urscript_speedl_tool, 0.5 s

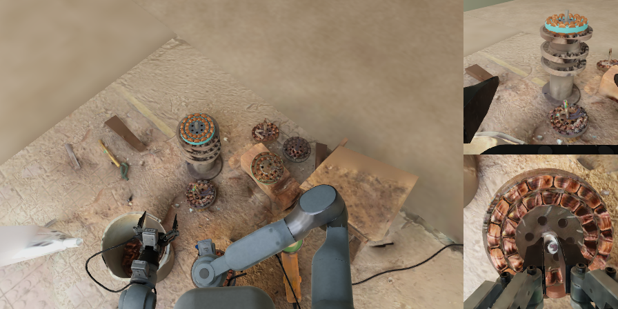R -84 1317 221, -3 98 19, 98 -1 20, 13. L -250 1167 377, 9 24 97, 100 0 -9, 101. Camera 1558, -1 89 45, 100 1 0

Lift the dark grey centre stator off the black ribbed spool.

speedl(in_tool([0.018, -0.001, -0.093, 0.00, 0.00, 0.00]), a=5) # right
rq_move(255) # right
speedl(in_tool([0.000, 0.000, 0.000, 0.00, 0.00, 0.00]), a=5) # left
rq_move(0) # left
